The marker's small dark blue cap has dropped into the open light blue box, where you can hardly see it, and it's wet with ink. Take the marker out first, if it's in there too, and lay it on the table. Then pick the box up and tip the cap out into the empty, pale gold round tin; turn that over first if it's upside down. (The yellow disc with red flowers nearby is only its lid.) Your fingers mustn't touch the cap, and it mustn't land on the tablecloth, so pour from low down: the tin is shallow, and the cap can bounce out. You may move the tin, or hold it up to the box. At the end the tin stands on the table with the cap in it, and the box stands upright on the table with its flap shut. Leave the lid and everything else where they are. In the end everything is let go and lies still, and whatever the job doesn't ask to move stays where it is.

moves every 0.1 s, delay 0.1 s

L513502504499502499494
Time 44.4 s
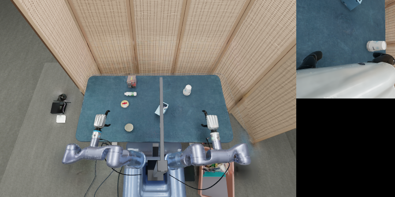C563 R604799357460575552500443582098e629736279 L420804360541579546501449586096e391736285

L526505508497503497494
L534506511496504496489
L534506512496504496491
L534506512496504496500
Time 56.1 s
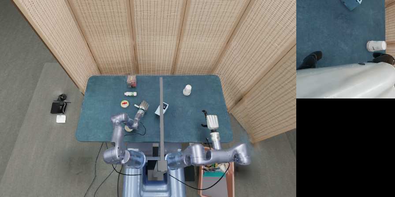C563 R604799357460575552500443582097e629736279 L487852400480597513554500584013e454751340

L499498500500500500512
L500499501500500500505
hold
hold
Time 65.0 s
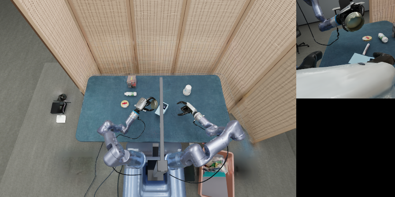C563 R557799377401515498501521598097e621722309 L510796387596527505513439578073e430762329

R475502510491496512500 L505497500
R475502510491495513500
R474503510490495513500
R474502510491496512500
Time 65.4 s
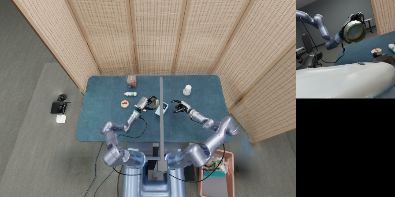C563 R547799381401493493491536593097e616727317 L512794388597524504512438578073e432764330

R474502509491496513500
R474502508490495513500
R475502508491495511500
R483501505496497507500
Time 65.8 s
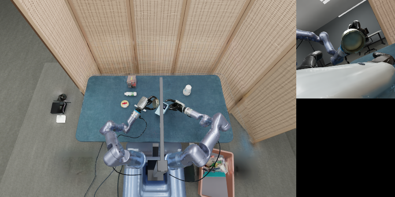C563 R537799385405471492478547586097e608734325 L512794388597524504512438577073e432764330

R487502503497498506500
R488502504494498507500
R486501503496497506500
R489501503497498505500
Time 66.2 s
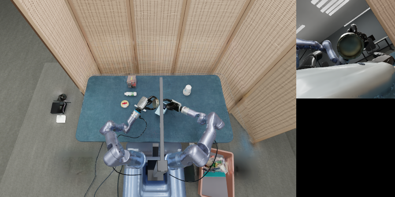C563 R531799388409460492471550581097e603739328 L512794388597524504512438577073e432764330

R493501501498499503500
R494501501499499502500
R493500502498499503500
R492500502497498503500
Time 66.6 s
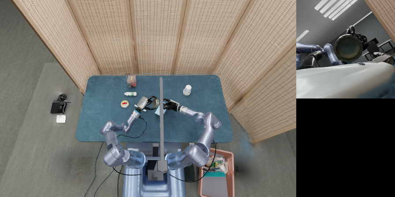C563 R528799389411455492467551579097e600742330 L512794388597524504512438577073e432764330

R492500501497498504500
R494500501499499503500
R496501500
hold
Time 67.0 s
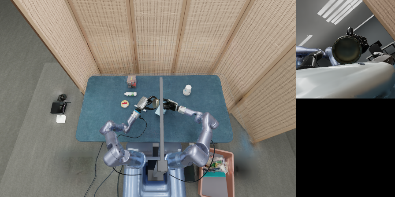C563 R526799389413451493464552577097e598745331 L512794388597524504512438577073e432764330

hold
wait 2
R493497498
R487495496
R484493496
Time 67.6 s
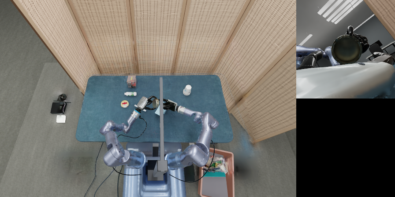C563 R524799389413451492464552577097e597744331 L512794388597524504512438577073e432764330

R486493498499501499500
R489494498
R492495499
R493497499
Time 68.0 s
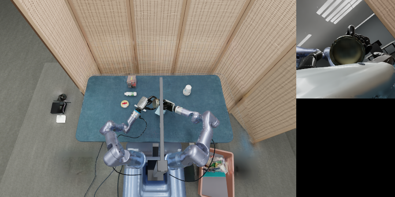C563 R518796388413452493464553577097e597741332 L512794388597524504512438577073e432764330

R493497499
R493497499
R494496499
R494496499
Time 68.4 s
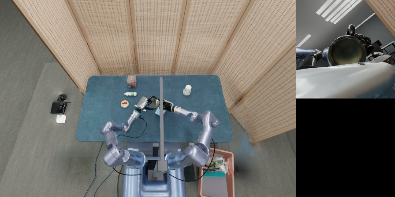C563 R516795387413452493464553577097e597740332 L512794388597524504512438577074e432764330

R496498500500501500460
R499499500500501500460
R501500500499500500460
R501500500500500500460
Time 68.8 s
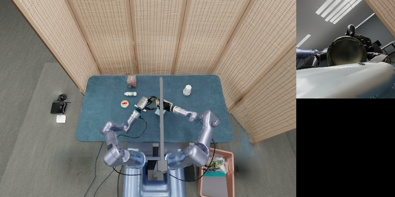C563 R514795387413452493465553577073e597739332 L512794388597524504512438578074e432764330

R500500500500500500460
R500500500500500500460
hold
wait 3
L500500500500500500529
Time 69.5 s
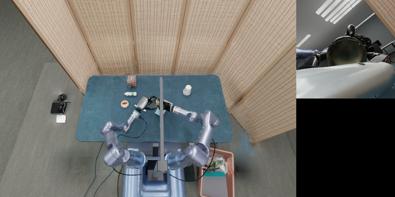C563 R514795387413452493465553577073e597739332 L512794387597524504512438578074e432764330

L500500500500500500529
L500500501500500500522
L501499499500500500506
hold
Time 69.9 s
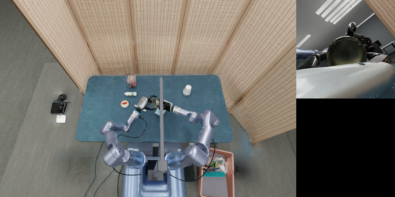C563 R514795387413452493465553577073e597739332 L512794388597524504512438577088e432764330

hold
hold
R505502500 L488496498
R510505501502499499490 L476493495500499501500
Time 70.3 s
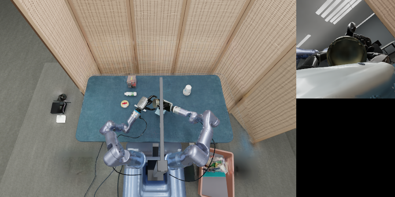C563 R515795387413452493465553577073e597739332 L511794387597524504512438578088e431763329

R510508500505497498490 L467494493500497503500
R506508498506496497490 L466496491499496505500
R503507498505497497490 L470498493500496505500
R501506497507496496490 L470501492500495505500
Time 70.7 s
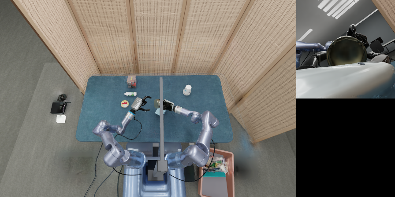C563 R518797387412455487463549579073e597741332 L499791385596528508512439578088e422758328

R498506495510494496490 L468504489499494507500
R497506495510494496490 L467504489499494507500
R496506495509494496490 L466504490499494507500
R495506495510494495490 L466505489499493508500
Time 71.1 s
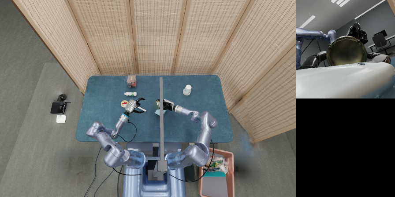C563 R517800385411463475460541582073e595744332 L486793381592537515511441580089e413752324

R495506495510494495490 L467505489499493508500
R495506495510494496490 L467505488499493508500
R495506495511493495490 L466506488499493508500
R495506495510493495490 L467505489499493507500
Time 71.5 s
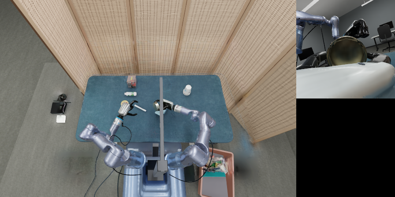C563 R516802383411474462455531584073e593746333 L473795377584548524510443582089e406747318

R495506495510494496490 L467505489499493508500
R495508494510494496490 L467505488499493508500
R495507494509494496490 L468505488499493508500
R495506495510494495490 L468505488499493508500
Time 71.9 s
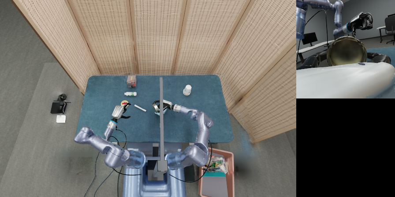C563 R514805381414486451450522583073e591748333 L459797372575558531508445583089e401743313

R496507495510493495490 L466505488499493508500
R496507495510493496490 L467505489499493508500
R495508495510494495490 L468505489499493508500
R495508494510494495490 L467505488499493508500
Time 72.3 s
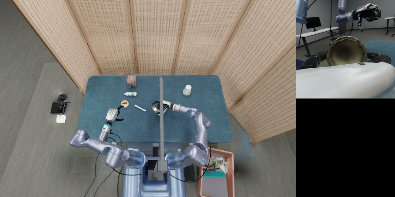C563 R512808379418500443443514581073e589749334 L445800368564566538506447584089e397740307

R495507495510494495490 L467505488499494507500
R495507495510493496490 L468505488499493507500
R494508495510493495490 L467506489500493509500
R495508495510494495490 L470505490499494507500
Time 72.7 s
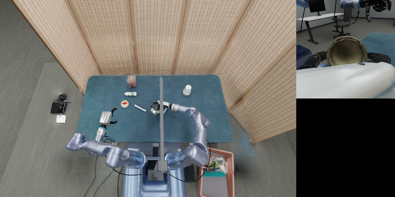C563 R511811377424515436436506577073e587750334 L432802363553573543503448585089e394738302

R495509494511493495490 L471504490499494507500
R494511493513492494490 L471504490499493507500
R492512492514491494490 L482503494500496504500
R492512492514491493490 L494501498
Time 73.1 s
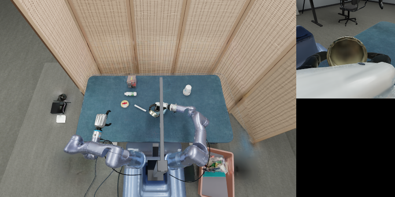C563 R509816374434534433429498570073e585749335 L421804360542578546501449586089e393736298

R493513492515491493490
R493512492514491494490
R493513492514491493490
R492513492514491493490
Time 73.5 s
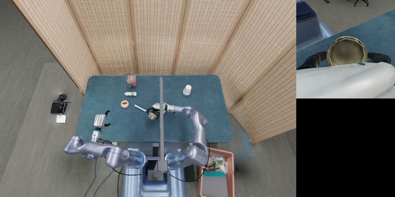C563 R506822371448555435419492558073e583748336 L420804360541578546501449586089e393736297

R492513492514491494490
R493513492514491494490
R493514492514491493490
R493514492514491493490
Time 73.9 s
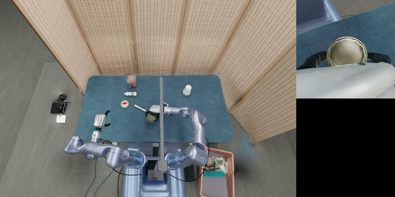C563 R504828368463573443411489544073e581747337 L420804360541578546501449586089e393737297

R493514492514492493490
R493515491514491493490
R492515491513491494490
R492515492514491494490
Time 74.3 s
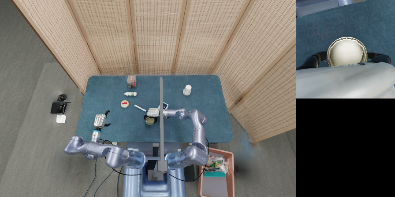C563 R502834365478588458405491530073e581746338 L420804360541578546501449586089e393737297

R492516490514491493490
R492517490514492493490
R493517490512493494490
R495515491508494496490
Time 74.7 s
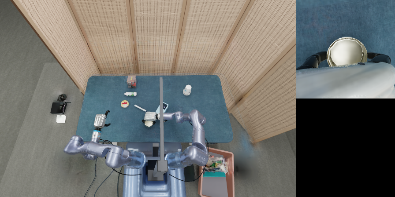C563 R499841362492597477401496515073e580747337 L420804360541578546501449586089e393737297

R497510495505496497490
R498509497504498498490
R498509498503499499490
R498509497501499499490
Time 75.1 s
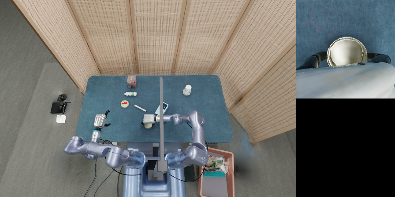C563 R497845360497599484400499509073e579750336 L420804360541578546501449586089e393737297

R499508500502499499490
R500507500
R500508499
R501507501
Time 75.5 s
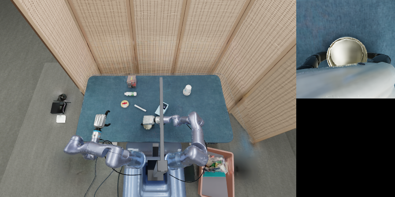C563 R497848360498599486400499508073e578753336 L420804360541578546501449586089e393737297

R501504500500500500529
R501503500500500499529
R502503500500500499517
R501501500500500500506
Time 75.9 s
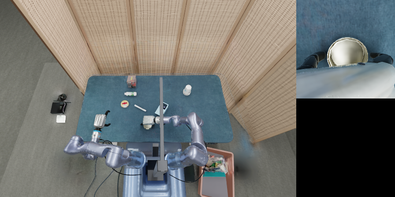C563 R497850360498599486400499508087e578754335 L420804360541578546501449586089e393737297

hold
hold
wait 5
R503487501500501500500
R505474502499502501500
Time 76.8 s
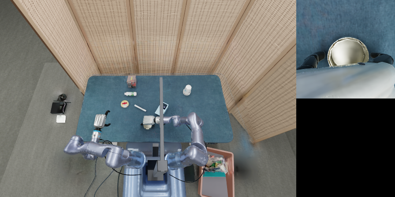C563 R497849360498599486400499508088e579753335 L420804360541578546501449586089e393737297

R513461507498505503500
R521456509498507504500
R530458513497511506500
R534460514496513508500
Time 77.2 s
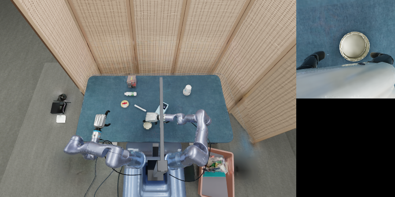C563 R504834362492598484401495516089e590743335 L420804360541578546501449586089e393737297

R535466515495515509500
R533469515495516509500
R531475514495516509500
R528478513495516510500
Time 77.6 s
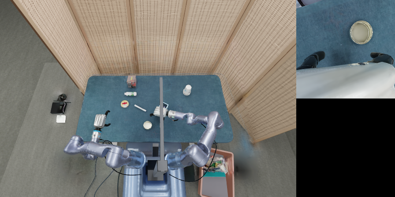C563 R518821368477595480408485537089e604737328 L420804360541578546501449586089e393737297

R525484512495517511500
R523487512495517510500
R520491511495516510500
R519493511495516510500
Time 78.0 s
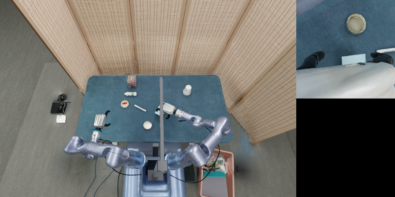C563 R528815373459589481423476559089e613739319 L420804360541578546501449586089e393737297

R517497510494517510500
R515499510494517511500
R513502509494516511500
R513504509495516510500
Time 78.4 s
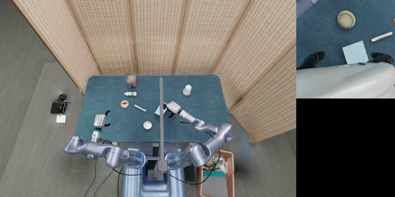C563 R535815377442581487443472577089e618745310 L420804360541578546501449586089e393737297

R512505509495517510500
R510506508494517511500
R508508508494516512500
R508509508495516511500
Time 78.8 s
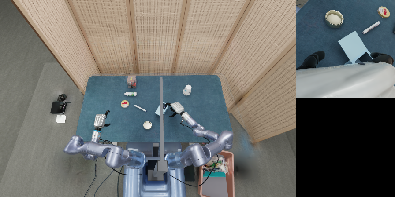C563 R540817381429571496467472590089e619755301 L420804360541578546501449586089e393737297

R509511509495517510500
R508512508494517511500
R507513508494517511500
R507514508495517511500
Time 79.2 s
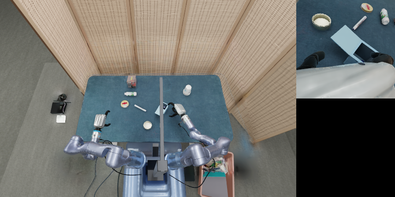C563 R544823384421560509493476597089e615765295 L420804360541578546501449586089e393737297

R506515508495517511500
R506517508494516510500
R504519508494516510500
R504519508495516510500
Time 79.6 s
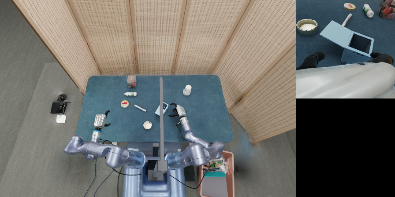C563 R546830387417549524519485597089e608775291 L420804360541578546501449586089e393737297

R502512504497510506500
R502510504498508505500
R503510505498509505500
R501511503497508505500e490505507
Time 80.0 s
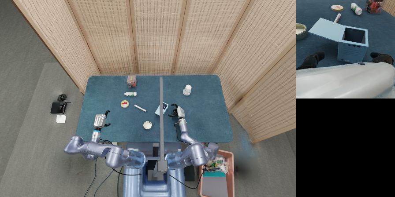C563 R547835389417543535535491593089e602780290 L420804360541578546501449586089e393737297

R501508503498506504500e493502510
R500505502499503501500
R499505502499503502500
R500506503499504503500
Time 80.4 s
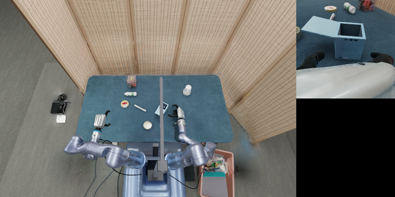C563 R548838389418540541543496590089e599782292 L420804360541578546501449586089e393737297

R501506503498505503500e494501510
R501506503498506503500e495499512
R499503502
R498501501
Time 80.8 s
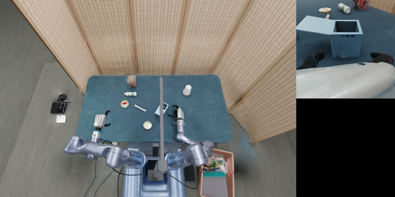C563 R549841390419537546549500587089e596783294 L420804360541578546501449586089e393737297

R499500500
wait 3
R492502504
R485503508
R481503509
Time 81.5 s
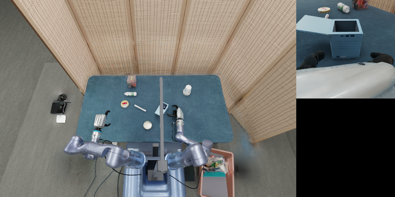C563 R547842391420537546550500587089e594783296 L420804360541578546501449586089e393737297

R484503509e488498519
R487503507e491496520
R489501505
R492501504
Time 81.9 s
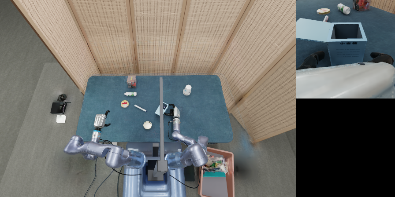C563 R541843395419537546550500587089e589783302 L420804360541578546501449586089e393737297

R492502504
R493501504e495496513
R493501503e495494515
R493501504
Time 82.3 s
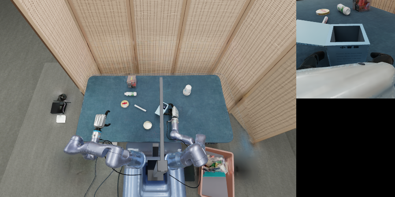C563 R538844396419537546550500587089e587783305 L420804360541578546501449586089e393737297

R495501503
R497500501500499500460
R499500501500499500460
R500500501500500500460
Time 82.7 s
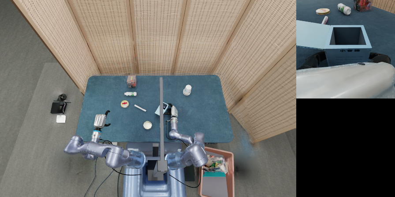C563 R536844397419537546549500587071e585782307 L420804360541578546501449586089e393737297

R499500500500500500460
R499500500500500500460
R499500500500500500460
hold
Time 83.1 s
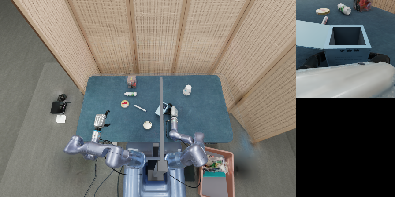C563 R536844397419537546549500587068e586782308 L420804360541578546501449586090e393737297

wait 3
R499491499501498499490
R498483499502496497490
R497481498503493495490
R496483497504490493490e516485512
R494487496506487491490e514483514
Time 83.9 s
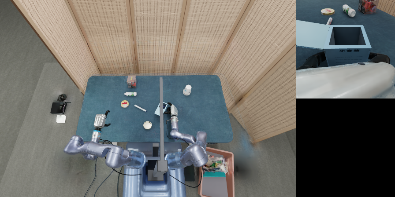C563 R534838396418541540542495591068e589779309 L420804360541578546501449586090e393737297

R492490496507485489490
R491492495507484489490
R490492494506484489490
R491493495506485489490
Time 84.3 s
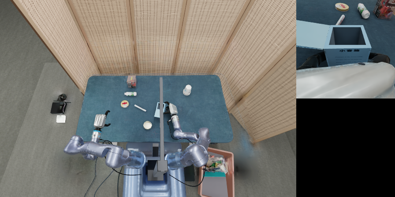C563 R531835394418551526520482596068e594773314 L420804360541578546501449586090e393737297

R490493495507485489490
R490493495507485489490
R491494495506485489490
R491494495506485489490
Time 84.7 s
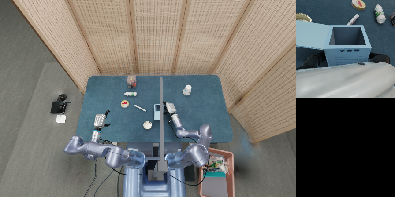C563 R527832392422561514495472596068e597768318 L420804360541578546501449586090e393737297

R490494495506484489490
R489494495506484489490
R490494495507485489490
R490495495507485489490
